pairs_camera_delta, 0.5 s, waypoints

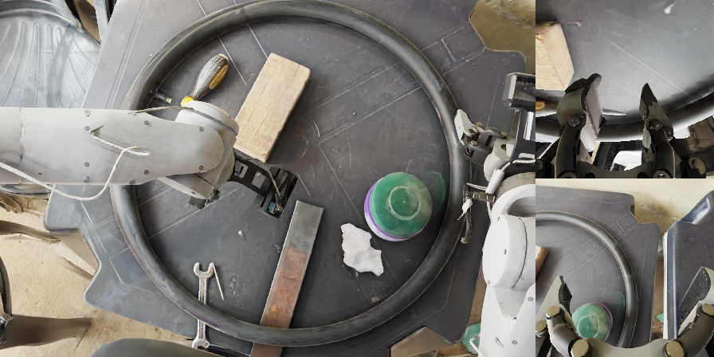R 312 -77 857, 12 -66 74, 99 15 -3, 121. L -83 7 1023, 2 16 99, -41 90 -14, 37. Camera 1073, 0 -21 -98

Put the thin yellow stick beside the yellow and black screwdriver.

L: position x=+5 y=+92 z=-7 rotation rx=-1.6 ry=+5.8 rz=+32.1 grip=-12
